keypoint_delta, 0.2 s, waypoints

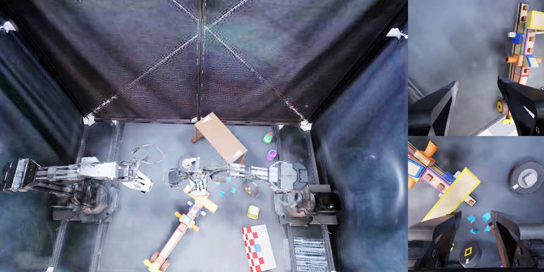R 10 1067 276, -1 100 -1, -13 1 99, 43. L -204 1016 255, 28 96 5, 87 -23 -44, 51. Camera 1245, 3 91 42, 100 -3 0

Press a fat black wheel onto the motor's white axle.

R518482437525500502464499487 L560481525458518493495491532
